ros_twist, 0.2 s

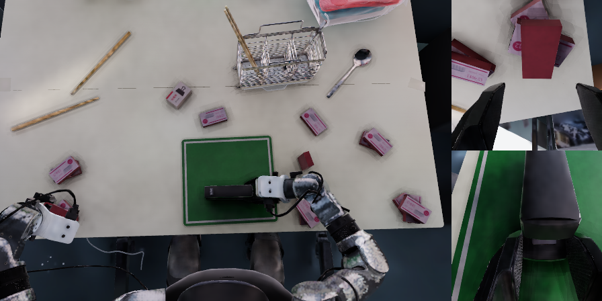R 220 -60 13, -1 83 -55, 100 0 -1, 33. L 167 410 93, 10 23 -97, -92 40 -1, 61. Camera 149 7 863, 21 -1 -98, -1 -100 1

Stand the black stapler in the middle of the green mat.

right_twist: {linear: {x: -0.001, y: 0.002, z: 0.000}, angular: {x: 0.00, y: 0.00, z: 0.00}}
right_gripper: {position: 0.017}
left_twist: {linear: {x: -0.001, y: -0.001, z: -0.052}, angular: {x: -0.01, y: 0.01, z: 0.00}}
left_gripper: {position: 0.060}
